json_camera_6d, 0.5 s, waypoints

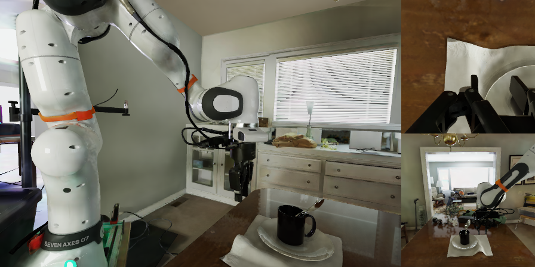R 123 186 590, -1 100 9, 54 -7 84, 45. Camera 410, 2 -100 -8
{"arm": {"position": [0.123, 0.186, 0.590], "rotation": [-0.839, -0.058, 0.541, 0.544, -0.067, 0.836], "gripper": 0.045}}

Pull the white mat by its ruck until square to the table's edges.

{"arm": {"position": [0.123, 0.192, 0.592], "rotation": [-0.832, -0.062, 0.552, 0.555, -0.057, 0.830], "gripper": 0.045}}
